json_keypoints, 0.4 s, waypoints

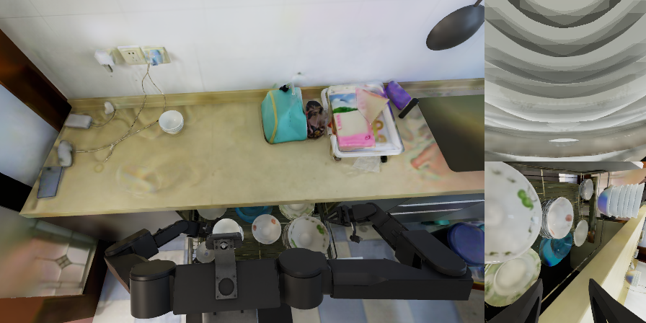R 215 -413 3, 4 78 -62, 4 62 78, 45. L 199 14 -125, -23 -97 -9, -97 24 -5, 92. Camera -11 -49 1021, 46 -2 -89, -7 -100 -1
{"right": {"points": [210.4, -506.4, 77.4, 213.7, -432.7, -22.6, 216.3, -392.5, 28.0]}, "left": {"points": [226.8, 130.0, -114.7, 144.4, 27.0, -127.7, 253.3, 0.4, -122.3]}}

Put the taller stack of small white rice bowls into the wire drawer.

{"right": {"points": [210.3, -506.5, 77.5, 213.5, -433.2, -23.1, 216.2, -392.3, 28.4]}, "left": {"points": [226.0, 63.1, -238.4, 131.7, -18.8, -247.5, 192.6, -57.3, -247.7]}}
